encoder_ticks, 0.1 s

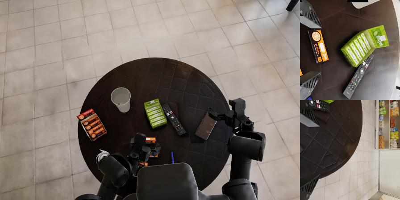R joints 4 -13 -22 -139 12 75 49, 479 -348 175, 78 20 -59, 24 -97 -2, 108. L joints 9 16 -22 -139 36 77 30, 356 30 45, 59 -26 -76, -41 -91 0, 102. Camera 32 24 1210, 44 -2 -90, -9 -100 -2
2093,1897,1802,467,2186,2900,2601,108,2152,2232,1796,464,2461,2926,2392,102

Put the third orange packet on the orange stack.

2093,1897,1802,467,2186,2900,2601,108,2086,2358,1789,448,2503,2940,2265,89
